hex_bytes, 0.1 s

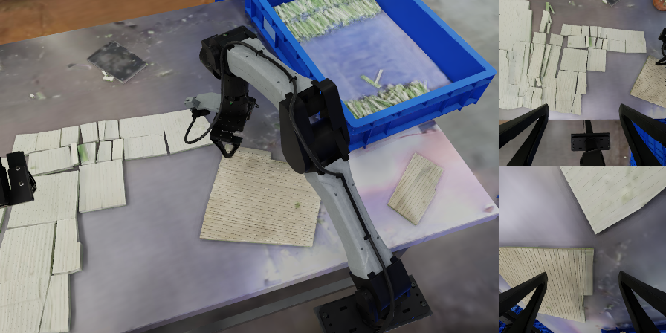R -38 758 567, -6 99 -15, 23 16 96, 98. L -362 506 282, -11 90 43, 96 -2 29, 98. Camera 813, 0 84 54, 100 0 0

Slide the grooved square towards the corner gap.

7FD7FE809800800800000800800800800800800000
